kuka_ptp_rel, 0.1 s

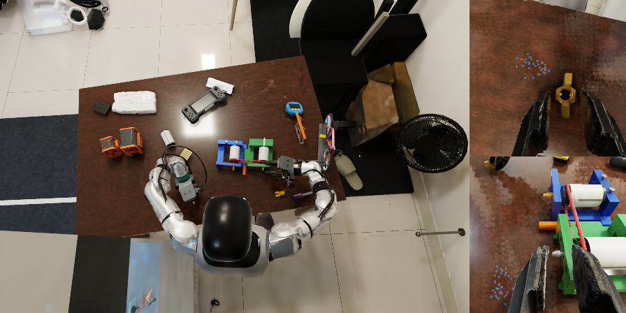R joints -53 -61 76 35 67 -36 65, 279 -130 81, 13 92 -38, 99 -14 0, 22. L joints -81 53 -122 44 -31 -74 -70, 166 176 18, -60 -23 -77, -35 94 0, 31. Camera 1 -12 1078, 31 2 -95, 1 -100 -1

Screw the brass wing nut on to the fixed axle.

R: PTP_REL {A1 0.02, A2 0.01, A3 -0.03, A4 0.12, A5 0.05, A6 -0.05, A7 0.12}
R: GRIP(21.9)
L: PTP_REL {A1 -0.06, A2 -0.05, A3 -0.04, A4 -0.01, A5 -0.15, A6 0.03, A7 -0.09}
L: GRIP(31.5)
